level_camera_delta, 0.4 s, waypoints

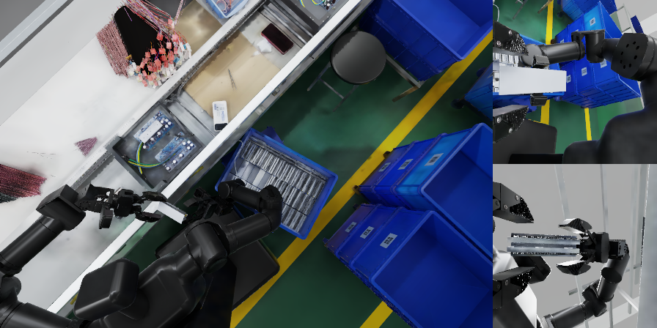R -245 971 -100, -56 -83 -5, -42 34 -84, 36. L -310 939 -83, 85 48 -19, -38 33 -86, 38. Camera 1828, 0 100 9, 100 0 0

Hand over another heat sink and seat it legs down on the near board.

R500499500500500500501 L494493500500500500462
